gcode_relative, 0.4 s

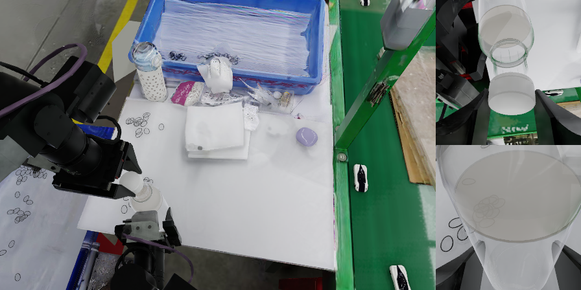R 270 112 53, 95 31 -10, 32 -95 2, 60. L 269 128 219, 12 -8 -99, 99 4 11, 38. Camera 91 -73 728, 49 12 -87, 23 -97 0

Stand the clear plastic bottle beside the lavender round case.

T1 G91 G1 X-0.2 Y-0.2 Z-0.3 A0.0 B-0.1 C-0.1 S18.4
T2 G91 G1 X5.3 Y-9.1 Z-7.6 A0.7 B2.5 C2.9 S0.0
